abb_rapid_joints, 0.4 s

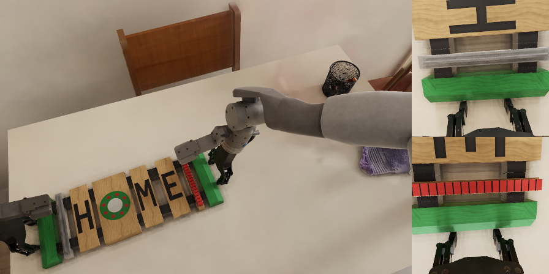R joints 89 31 -120 -75 42 26 45, 471 -133 17, 3 24 -97, 100 2 3, 56. L joints -94 56 126 -73 -33 6 -55, 457 352 19, 4 -23 -97, -100 -4 -3, 59. Camera 121 20 811, 50 -18 -85, -33 -94 0
T_ROB_R: MoveAbsJ [88.7,31.3,-119.9,-75.0,42.1,25.5,44.7], vmax, fine, tool0;
T_ROB_R: g_MoveTo 56.4;
T_ROB_L: MoveAbsJ [-94.0,55.6,126.3,-72.9,-32.8,6.5,-55.4], vmax, fine, tool0;
T_ROB_L: g_MoveTo 58.9;

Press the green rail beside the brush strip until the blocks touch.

T_ROB_R: MoveAbsJ [91.2,33.7,-119.8,-77.0,42.1,24.5,46.8], vmax, fine, tool0;
T_ROB_R: g_MoveTo 55.4;
T_ROB_L: MoveAbsJ [-96.7,57.7,126.2,-73.4,-32.7,4.9,-58.6], vmax, fine, tool0;
T_ROB_L: g_MoveTo 59.3;
